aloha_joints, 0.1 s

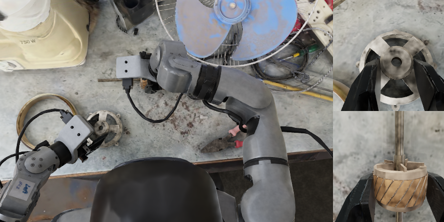R joints -82 -20 61 11 18 68 53, 304 31 20, 7 30 -95, 100 -4 6, 50. L joints 33 66 27 -49 -44 39 -28, 185 154 34, 48 -56 -67, -77 -64 -2, 36. Camera 96 0 657, 19 -2 -98, -8 -100 0
[0.579, 1.156, 0.464, -0.858, -0.764, 0.672, -0.493, 0.45, -1.434, -0.351, 1.057, 0.184, 0.321, 1.185, 0.917, 0.62]

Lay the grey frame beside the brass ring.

[0.571, 1.164, 0.468, -0.858, -0.776, 0.691, -0.492, 0.65, -1.436, -0.345, 1.062, 0.193, 0.325, 1.196, 0.917, 0.86]
